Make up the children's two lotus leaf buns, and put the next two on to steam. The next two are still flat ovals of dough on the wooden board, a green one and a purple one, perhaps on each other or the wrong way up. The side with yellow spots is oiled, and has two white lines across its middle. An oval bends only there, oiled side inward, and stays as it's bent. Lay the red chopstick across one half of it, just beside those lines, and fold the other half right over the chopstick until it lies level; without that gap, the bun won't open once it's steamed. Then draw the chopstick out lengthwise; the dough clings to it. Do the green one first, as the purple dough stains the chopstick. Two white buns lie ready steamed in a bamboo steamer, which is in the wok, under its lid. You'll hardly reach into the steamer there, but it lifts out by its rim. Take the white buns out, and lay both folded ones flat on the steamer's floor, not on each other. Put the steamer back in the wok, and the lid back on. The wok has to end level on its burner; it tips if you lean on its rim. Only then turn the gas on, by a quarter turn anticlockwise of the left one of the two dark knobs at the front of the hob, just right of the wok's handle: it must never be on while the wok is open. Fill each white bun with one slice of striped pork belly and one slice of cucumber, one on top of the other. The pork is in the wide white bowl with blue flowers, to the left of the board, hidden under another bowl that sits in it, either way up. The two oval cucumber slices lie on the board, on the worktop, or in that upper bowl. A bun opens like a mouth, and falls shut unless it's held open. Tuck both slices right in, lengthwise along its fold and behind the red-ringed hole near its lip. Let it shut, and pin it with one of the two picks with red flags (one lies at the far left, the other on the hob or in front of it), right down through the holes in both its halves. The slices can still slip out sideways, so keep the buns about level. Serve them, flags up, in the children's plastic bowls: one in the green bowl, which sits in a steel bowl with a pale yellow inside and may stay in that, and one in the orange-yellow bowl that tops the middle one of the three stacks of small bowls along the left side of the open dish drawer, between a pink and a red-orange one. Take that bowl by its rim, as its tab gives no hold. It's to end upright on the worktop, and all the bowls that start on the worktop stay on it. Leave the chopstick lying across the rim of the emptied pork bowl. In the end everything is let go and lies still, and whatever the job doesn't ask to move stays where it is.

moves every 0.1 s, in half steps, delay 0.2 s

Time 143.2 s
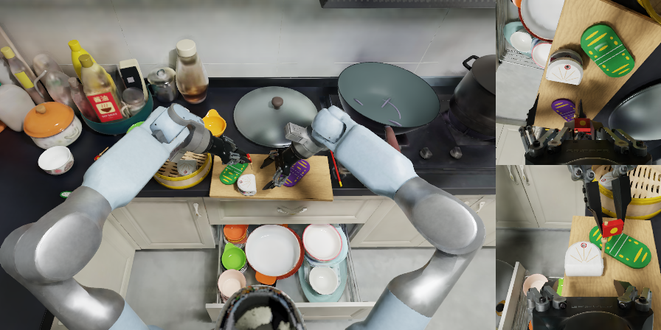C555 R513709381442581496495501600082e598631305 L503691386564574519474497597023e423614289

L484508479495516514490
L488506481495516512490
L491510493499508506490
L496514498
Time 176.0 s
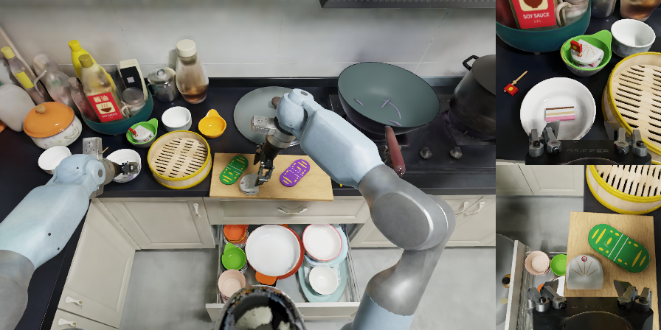C555 R507703381468595498498501600082e576620304 L400707393498581559600498506067e406613261

L478504502496492500500
L482502502496494500500
L482502502
L486502499498496500500
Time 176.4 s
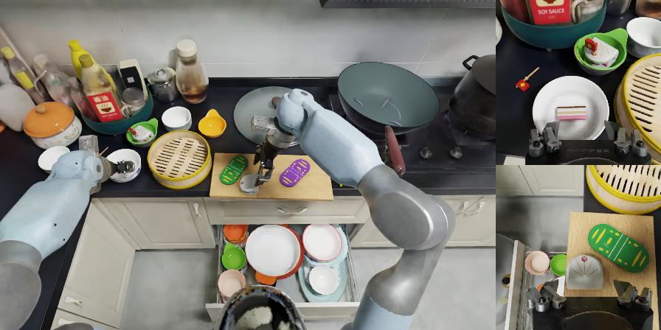C555 R507703381468595498498501600082e576620304 L396708393495582557599499511067e410612264

L486502499498494500500e515494509
L486502501e517492511
L488500501498496502500
L492500499
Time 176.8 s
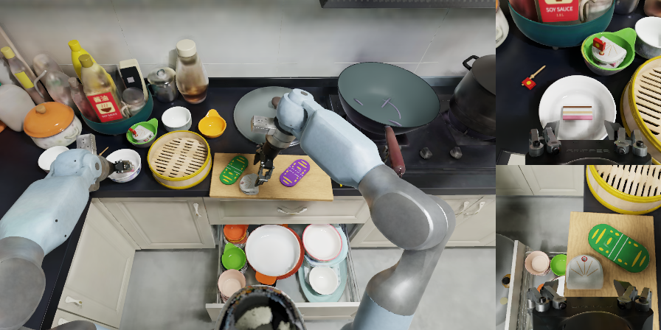C555 R507703381468595498498501600082e576620304 L394708393493583556599499514067e411611266

L496500500
hold
hold
hold
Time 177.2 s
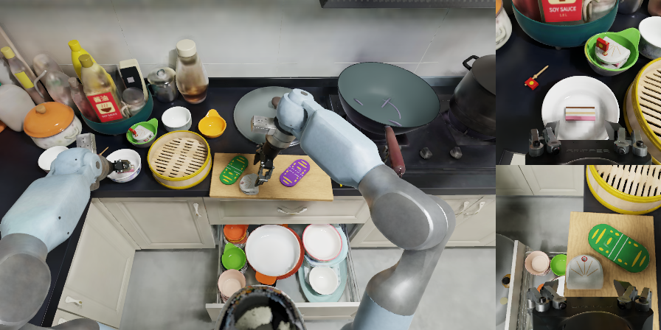C555 R507703381468595498498501600082e575620304 L393709393492583555599500515067e412611268

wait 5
R498514498501500488500 L497524516496500498500
R496526498500498476500 L495548533490500497500
R496522498500498480500 L498544528492502497500
R498522504501502484500 L498530524
R502530504500502480500 L500528524
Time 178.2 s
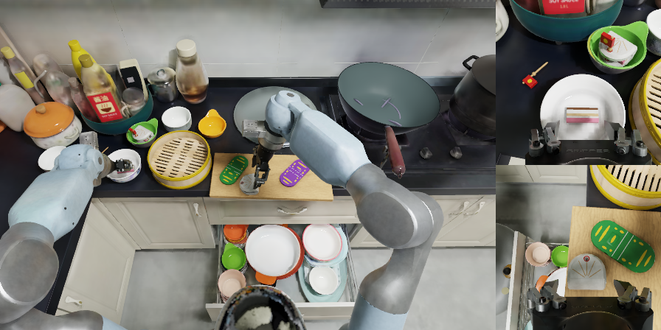C555 R506706380478598498496501600082e569619305 L392716397493586551599499515067e412613274

R492536499501500486500 L502534522
R494534501 L500534518
R500524500 L501518512
R500516498e511510509 L503506506
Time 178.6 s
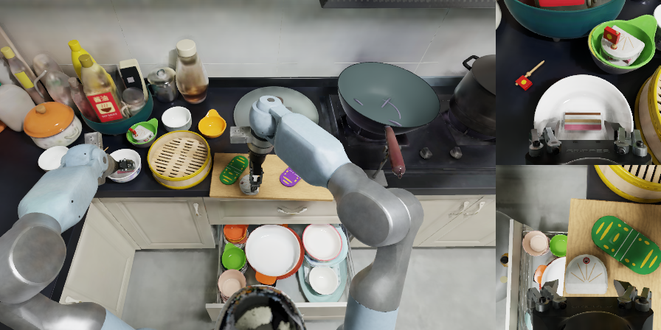C555 R505712381487599499496500600082e563620307 L391721401493586551599499515067e411616280

R500506500500502502460e511508507 L504496504
R498502500500500502460 L504498502
R500500500498500500460 L504498502
R500498500500500500460 L504498502
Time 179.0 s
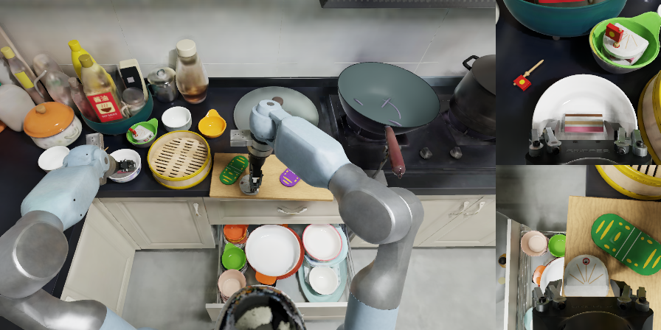C555 R505714381487599499497501600066e564621308 L391722401493586551599499515067e411616281

R502500502500500500460 L504498502
R502500502500502500460
L500500502500500500460
L500500502500500500460
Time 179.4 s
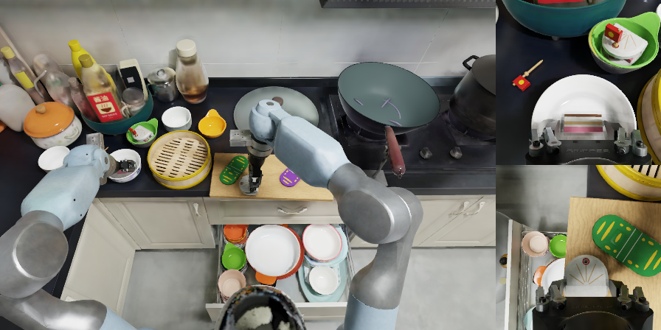C555 R505714380487599498497501600066e564621308 L391722402493586551599499515067e411616281

L500500500500500500460
L500500500500500500460
L500500500498500500460
L500500500498500500460
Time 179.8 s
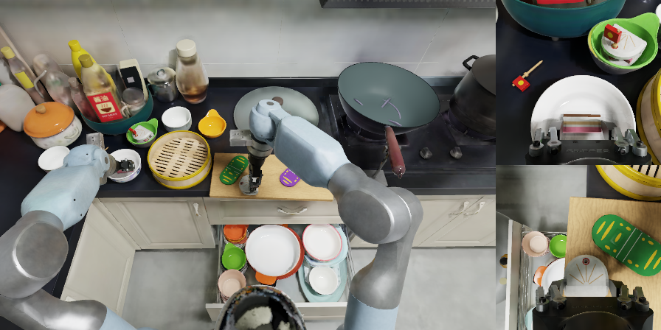C555 R505714380487599498497501600066e564621308 L391722402493586551599499515055e411616281

hold
hold
R502498500499500516490
R502498500499500530490
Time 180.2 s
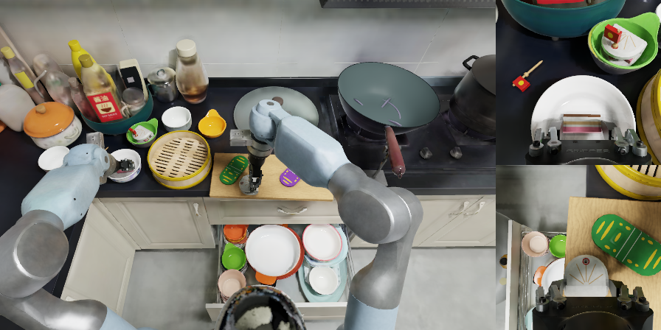C555 R505714380487599498497501600066e567621308 L391722402493586551599500515055e411616281

R504500498499500534490 L500474500
R495502492499498532490 L500452500e498492480
R495500490498496522490 L499448506e500492480
R497500492498498518490 L496458504
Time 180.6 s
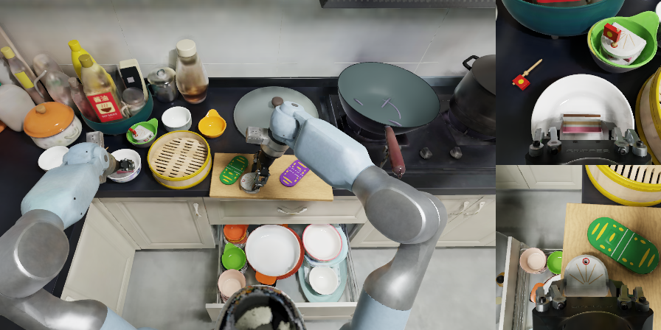C555 R505714381465594499498500600066e579624308 L392718401493586550599499515055e411616280

R494498495500498518490 L496466500
R500502496499498514490 L498466502
R495500494499498512490 L498472502
R494500495499498510490 L500478502
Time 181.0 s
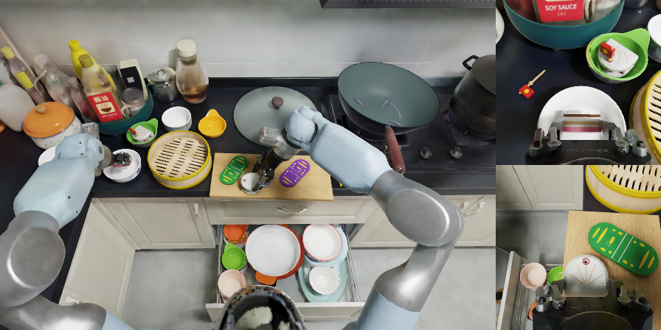C555 R506714381454589498497501600066e587627307 L391711402493586550599500515055e412615278

R496500496499498508490 L500480502
R496500496 L500486500e518490498
R498498496500500518490 L500492500e520490502
R498498496499500532490 L494498499
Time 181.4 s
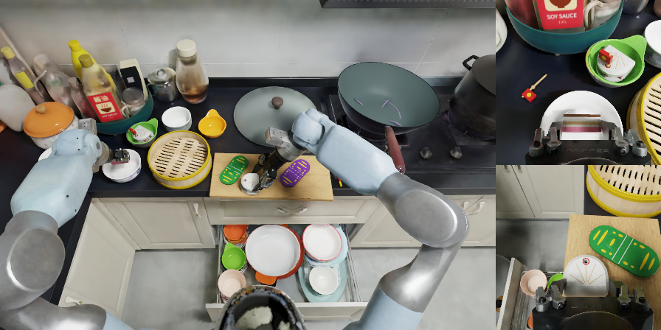C555 R506714381449586497497501600066e593630307 L392708402494586550599499514055e413614277

R504502496497500536490 L494500499
R497500494497498538490
R497498494497498538490
R500502496497498536490
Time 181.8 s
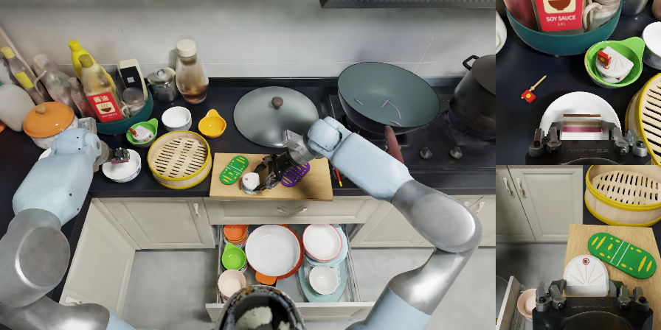C555 R506713381429571497497501600066e603638307 L392708402493586551599499514055e415613278

R498500496499498536490 Le514494503
R500500496499500536490 Le516494505
R500500496497500538490
R500498496497498538490
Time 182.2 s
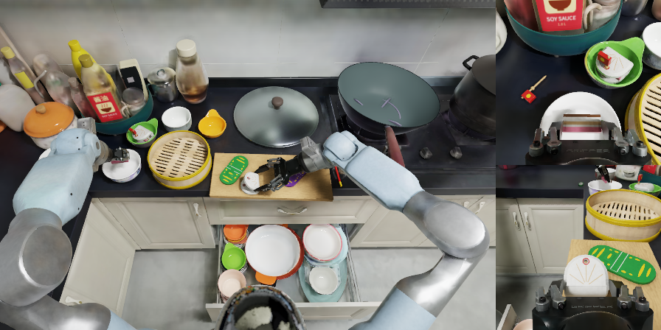C555 R506713381413550497496501600066e612649307 L392707402493586551599499514055e416612278

R500502496498498520490
hold
hold
hold
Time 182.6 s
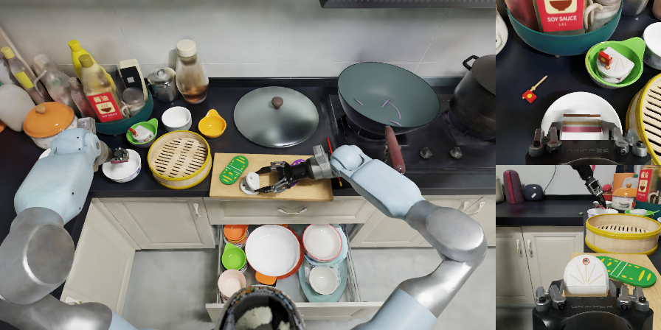C555 R506713381406535496496502600066e617656307 L391708402493586551599499515055e416612278

L530496495504514498490
L559490489506530495490
L547490490504522496490
L549488492506522495490e509490483
L565488488506530495490e513488483
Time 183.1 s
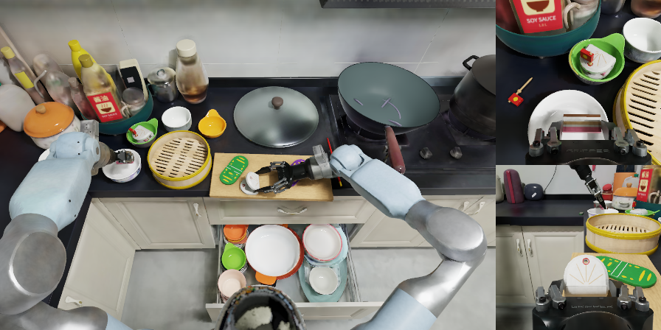C555 R506713381406535496496501600066e617656307 L400706401503584554600497499055e415611274

L541492486502520498490
L541492488504520498490
L559490487506530495490e511492489
L547492490504522496490e528486498
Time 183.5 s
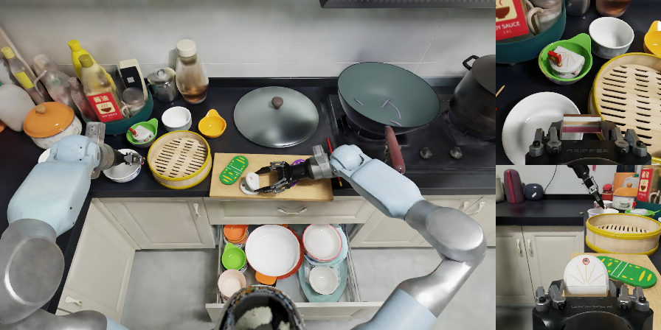C555 R506713381406535495496501600066e616656307 L411704399515582555598495481055e416610272

L539496487504522500490
L557496483506530497490
L545496488502520496490
L547494492504522496490e512496503
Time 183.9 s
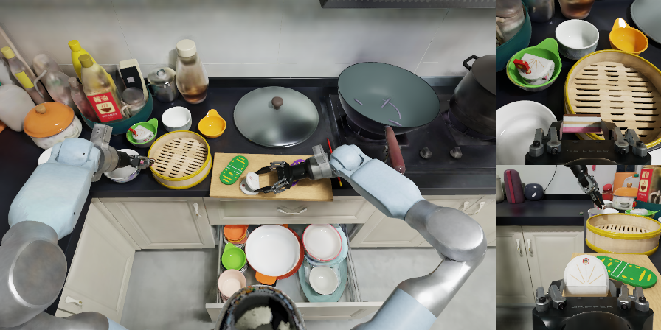C555 R506713381406535495496501600066e616656307 L421703396527580553593493463055e418609271

L561494489506530495490e508498505
L539502489502520500490
L543502488504522498490
L563500485506532495490
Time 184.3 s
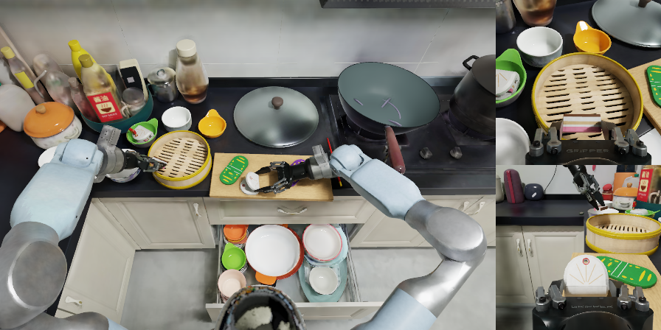C555 R506713381406535495496501600066e616656307 L430702395536578551586493450055e417609271

L547502488502520496490
L547500490502520496490
L563500486506530495490
L545500492504522498490
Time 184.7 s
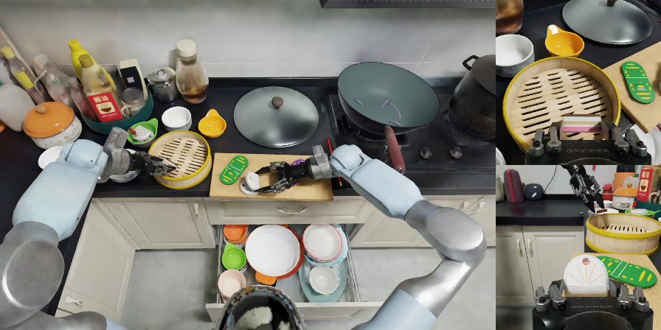C555 R506713381406535495496501600066e616656307 L441702392546576545576492436055e415611272

L545502490504522498490
L561500487506532495490
L545502490504522496490
L544504494504520498490
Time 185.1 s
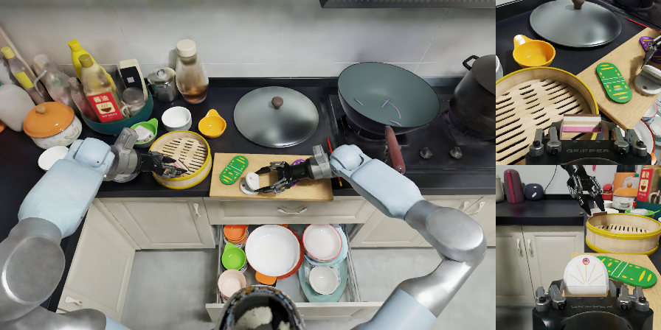C555 R506713381406535495496501600066e616656307 L453702389557573538561493421055e414612275

L559504489506530495490
L545506490502522496490
L541508492504520498490
L559506487506530497490
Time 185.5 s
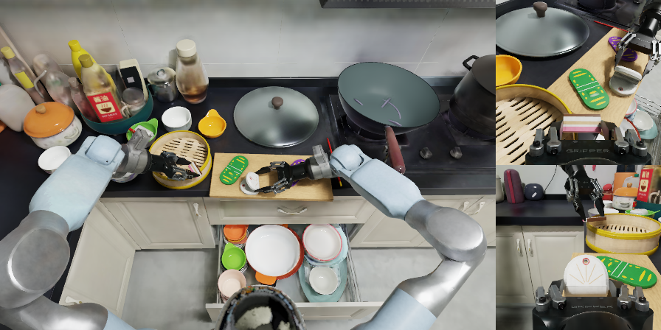C555 R506713381406535495496501600066e616656307 L462703387564571530548493412055e413614280

L545506490504522498490
L543508492504522498490
L559510487506530495490
L545512490502522496490
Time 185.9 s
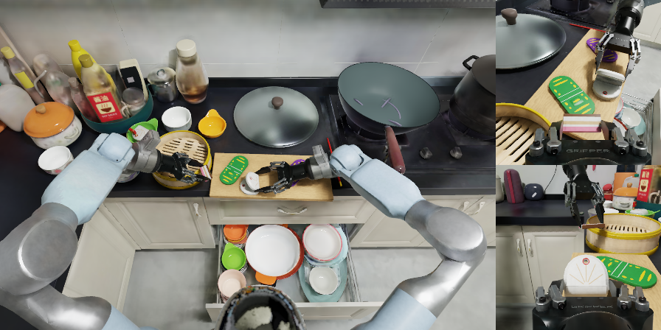C555 R506713381406535495496501600066e616656307 L472704385570568521532496405055e414617285

L543512492504522498490
L557512489506530495490
L545510490504522498490
L544514496502514498490
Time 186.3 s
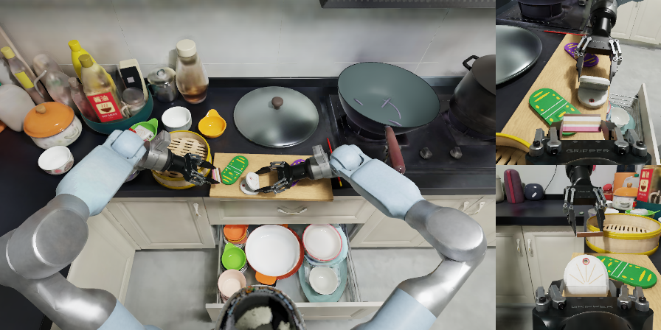C555 R506713381406535495496501600066e616656307 L484707382575566507511498401055e416620292

L558518495504516498490
L550518494502514498490
L546522500
L554526503
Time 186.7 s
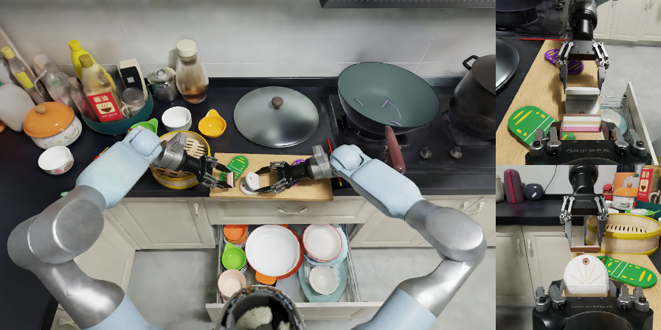C555 R506713381406535495496501600066e616656307 L493710381576565501502499400055e419622298

L552524497
L538516497
L532508501
L526506498
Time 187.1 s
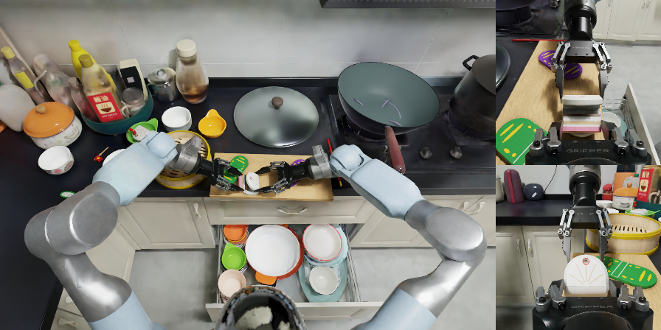C555 R506713381406535495496501600066e616656307 L501714382576565501502500400055e423623301

L516504499e494506503
L506502499500500500514e490506501
L504498500500500500509
L502498500500500500507
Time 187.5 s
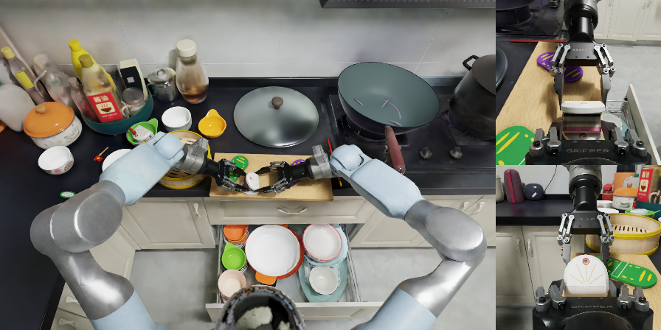C555 R506713381406535495496501600066e616656307 L505715381576564501501500400055e424623302

L500498500
L500500500
L500500500
L474486498
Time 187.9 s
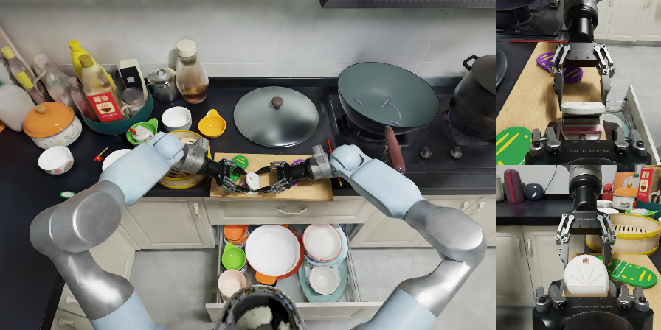C555 R506713381406535495496501600066e616656307 L505715381576565501502500400062e422624302

L454476498
L446472503502498498500
L470484503
L458474502503500488500
L438458497502500478500
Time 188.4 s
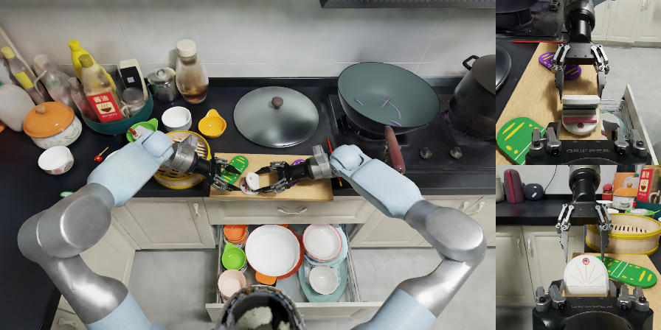C555 R506713381406535495496501600066e616656307 L497711381577564501502499400062e417624299

L448472504501496486500
L484490503
L504496500
hold
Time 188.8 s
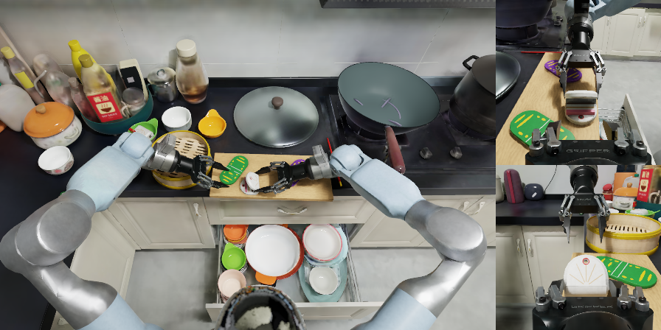C555 R506713381406535495496501600066e616656307 L489706381583556502502500400062e410627297

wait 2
L472498496502492498500
L441498493502484498500
L423500491500478500500
L453500492500486500500
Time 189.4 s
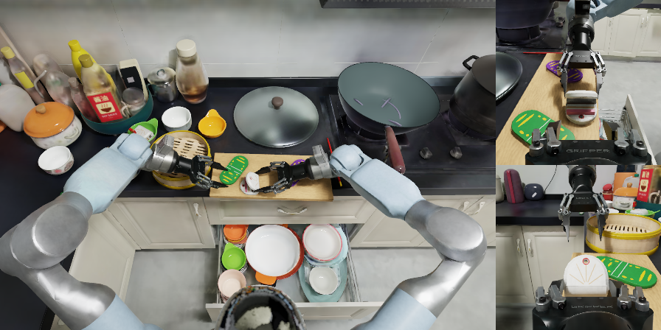C555 R506713381406535495496501600066e616656307 L483706381583555507508501400062e408626293

L453500490500486500500
L437502489500482500500
L423500489500478500500
L453500492500486500500
